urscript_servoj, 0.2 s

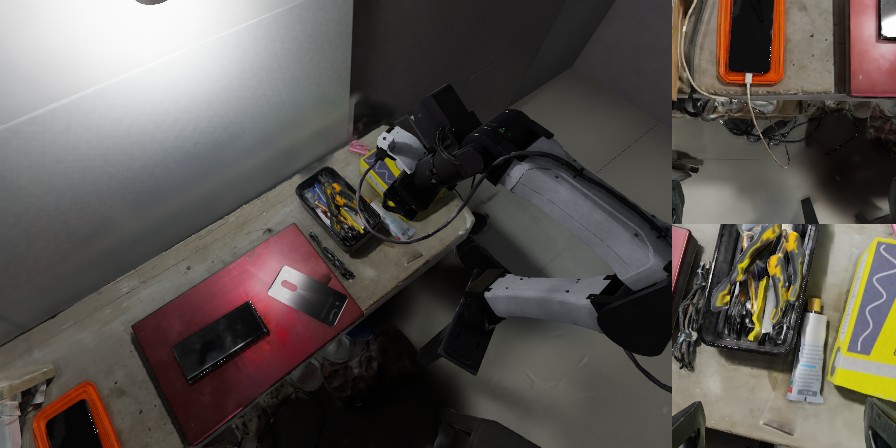R joints -19 63 64 -64 -5 -12, 245 -381 197, 45 -6 -89, -11 -99 1, 80. L joints 2 76 88 -74 11 20, 300 292 268, 46 -16 -87, -34 -94 -1, 98. Camera 152 3 759, 25 -41 -88, -86 -52 0
servoj([-0.3368, 1.1035, 1.1100, -1.1144, -0.0928, -0.2105]) # right
rq_move(47) # right
servoj([0.0424, 1.3350, 1.5356, -1.2867, 0.1854, 0.3502]) # left
rq_move(0) # left

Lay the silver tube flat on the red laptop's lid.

servoj([-0.3854, 1.0266, 0.9376, -1.0050, -0.1106, -0.2264]) # right
rq_move(57) # right
servoj([-0.0258, 1.3591, 1.4861, -1.2195, 0.2496, 0.4401]) # left
